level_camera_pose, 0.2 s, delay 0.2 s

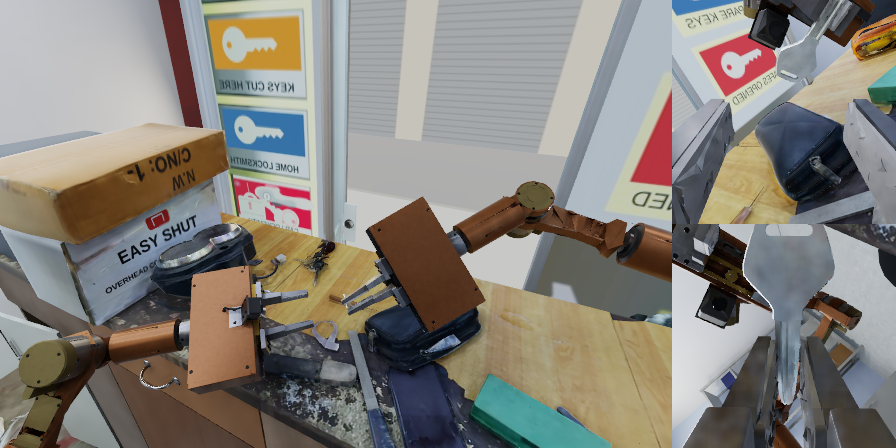R 24 296 333, -87 44 -24, 50 73 -47, 6. L -49 328 354, 98 -8 20, 21 44 -87, 37. Base. Camera 460, 0 47 88, 100 0 0
R506574333413544476550573453006 L488582339598492520521544413037 B500500500

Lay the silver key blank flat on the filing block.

R505578332427558464566574487001 L483583339594527521519511402037
